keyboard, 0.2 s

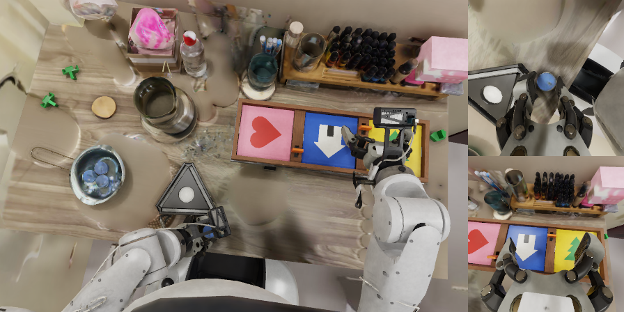R 304 710 188, 2 57 82, 100 -1 -2, 121. L -65 892 -47, 47 87 16, 33 0 -94, 36. Camera 913, 0 99 17, 100 0 0

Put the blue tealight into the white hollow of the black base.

L> a1 r30 x36
